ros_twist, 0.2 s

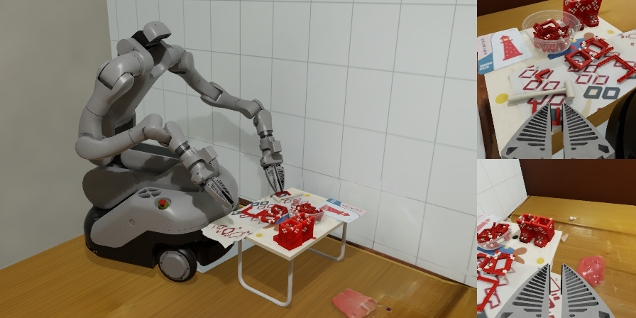R 420 -236 140, 74 -10 -67, -14 -99 0, 20. L 500 173 34, 38 -46 -80, -77 -64 -1, 20. Camera 976 -1670 868, -32 88 -34, 94 34 0

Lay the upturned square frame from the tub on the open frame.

right_twist: {linear: {x: 0.000, y: 0.000, z: 0.000}, angular: {x: 0.00, y: 0.00, z: 0.00}}
right_gripper: {position: 0.021}
left_twist: {linear: {x: 0.059, y: -0.096, z: 0.109}, angular: {x: -0.06, y: 0.09, z: 0.39}}
left_gripper: {position: 0.021}
